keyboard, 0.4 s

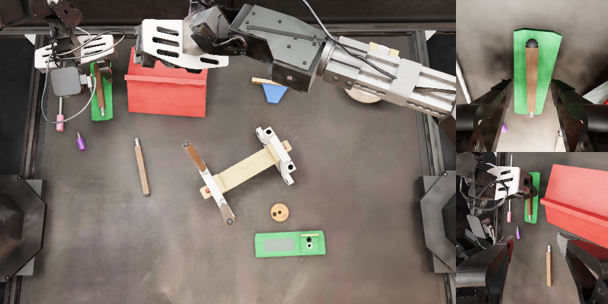R -132 520 269, -68 71 20, 73 66 17, 49. L -292 681 299, 5 97 -25, 98 0 20, 42. Camera 705, -1 98 20, 100 1 0

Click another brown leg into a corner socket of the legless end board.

L> s1
